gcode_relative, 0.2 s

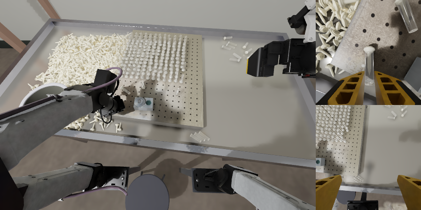R 275 -279 367, 50 -1 -86, -2 -100 0, 94. L 282 206 86, 28 7 -96, 40 -91 5, 13. Camera 54 2 608, 43 2 -90, 2 -100 -1

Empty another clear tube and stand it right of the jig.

T2 G91 G1 X0.5 Y0.6 Z-6.7 A3.4 B-7.1 C-0.2 S7.4
